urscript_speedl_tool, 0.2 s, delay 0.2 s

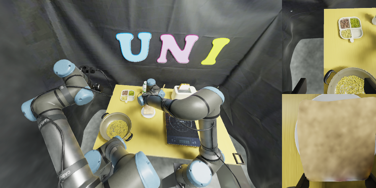R 101 921 686, 0 100 -6, -100 0 1, 86. L -297 542 521, 5 88 47, 99 0 -10, 88. Camera 962, 2 74 68, 100 -2 0

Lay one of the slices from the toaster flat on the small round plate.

speedl(in_tool([-0.003, 0.001, 0.024, 0.00, 0.00, 0.00]), a=5) # right
rq_move(36) # right
speedl(in_tool([0.000, 0.000, 0.000, 0.00, 0.00, 0.00]), a=5) # left
rq_move(0) # left
